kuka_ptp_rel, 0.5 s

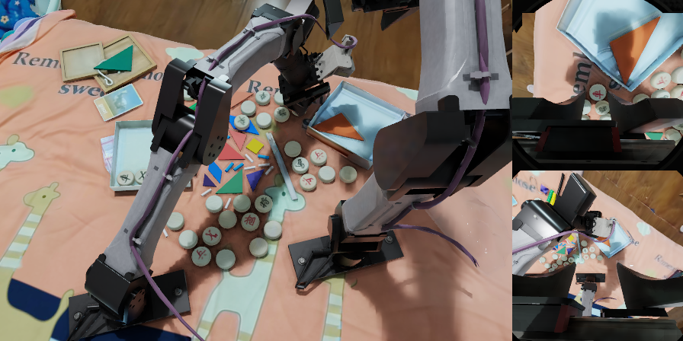R joints -11 86 111 -88 -4 -9, 276 -253 319, 45 -2 -89, -2 -100 1, 87. L joints -46 150 136 -58 25 50, 352 -222 33, -12 -50 -86, -98 17 3, 48. Camera -123 4 716, 43 -11 -90, -24 -97 0

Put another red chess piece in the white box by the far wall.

L: PTP_REL {A1 -0.02, A2 0.12, A3 0.21, A4 -0.19, A5 0.00, A6 -0.02}
L: GRIP(48.2)
